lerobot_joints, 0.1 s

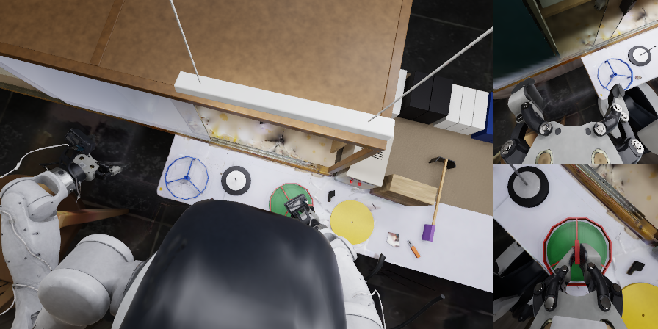R joints -123 -47 81 -128 -70 -11 32, 252 -156 52, 51 49 -71, 69 -72 0, 8. L joints 134 -67 -144 -122 34 -49 -42, 257 447 213, 74 -30 -60, -39 -92 -2, 120. Camera 183 0 1027, 17 4 -98, 25 -97 0
{"right_j1.pos": -122.7, "right_j2.pos": -47.1, "right_j3.pos": 80.5, "right_j4.pos": -127.9, "right_j5.pos": -69.6, "right_j6.pos": -10.8, "right_j7.pos": 32.3, "right_grip.pos": 7, "left_j1.pos": 133.9, "left_j2.pos": -67.2, "left_j3.pos": -144.1, "left_j4.pos": -121.7, "left_j5.pos": 34.3, "left_j6.pos": -49.0, "left_j7.pos": -41.6, "left_grip.pos": 100}

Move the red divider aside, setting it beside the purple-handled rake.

{"right_j1.pos": -126.7, "right_j2.pos": -46.1, "right_j3.pos": 85.8, "right_j4.pos": -130.6, "right_j5.pos": -66.3, "right_j6.pos": -9.3, "right_j7.pos": 33.0, "right_grip.pos": 0, "left_j1.pos": 133.9, "left_j2.pos": -67.2, "left_j3.pos": -144.1, "left_j4.pos": -121.7, "left_j5.pos": 34.3, "left_j6.pos": -49.0, "left_j7.pos": -41.6, "left_grip.pos": 100}
